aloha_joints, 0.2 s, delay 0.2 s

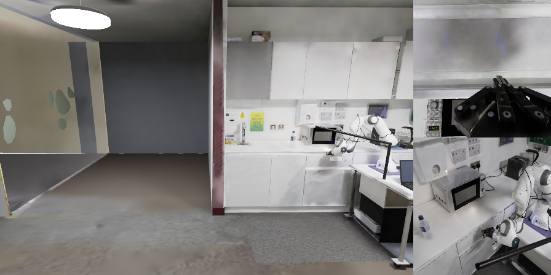R joints 76 32 15 -117 -83 107 147, 564 -200 -39, 4 -90 -44, 100 4 0, 0. Camera 2028 2629 789, 2 -98 -21, -100 -2 0
[1.332, 0.555, 0.268, -2.045, -1.455, 1.861, 2.564, 0.00]

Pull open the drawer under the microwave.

[1.312, 0.562, 0.241, -2.038, -1.483, 1.894, 2.552, 0.00]
